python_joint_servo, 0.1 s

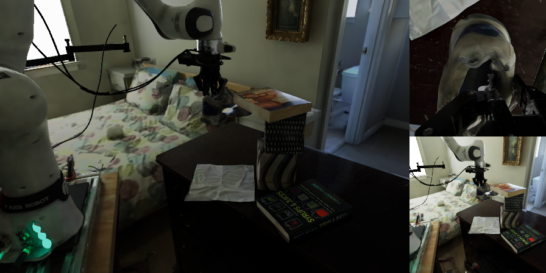R joints 35 18 -1 -112 1 130 -6, 500 348 223, -2 2 -100, -65 76 3, 25. Camera 267 -551 525, 20 88 -44, 97 -25 -6
arm.servo_j([0.615, 0.310, -0.016, -1.957, 0.019, 2.266, -0.105])
arm.gripper.move(0.025)

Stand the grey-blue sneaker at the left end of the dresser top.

arm.servo_j([0.630, 0.359, -0.022, -1.989, -0.018, 2.349, -0.080])
arm.gripper.move(0.000)
